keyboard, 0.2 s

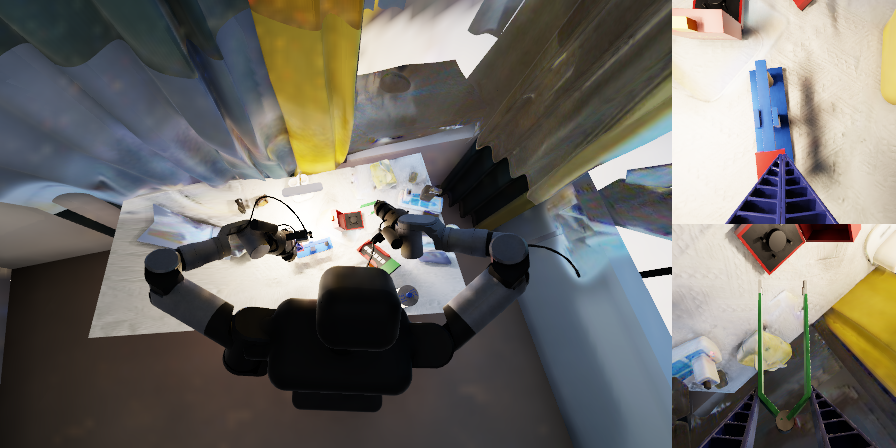R 184 1080 418, -18 80 58, -84 -43 34, 41. L -121 1180 275, 52 85 10, 20 -1 -98, 2. Camera 1297, 1 95 30, 100 -1 0

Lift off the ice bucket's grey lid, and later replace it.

R> d3 f3 w2 k2 e5 l1 x2 L> d27 r3 s12 e2 l2 z13
